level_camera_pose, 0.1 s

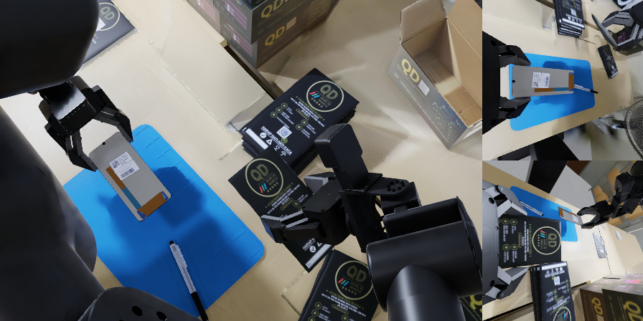R 63 899 275, -65 69 32, 66 30 69, 94. L -207 934 372, 43 82 -38, -76 11 -64, 64. Camera 1001, 0 93 35, 100 0 0
R516725319435569532566530569094 L448733343543582462424511436064

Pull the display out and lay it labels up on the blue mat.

R518727318441573533566520572080 L447738341538583459425501434048
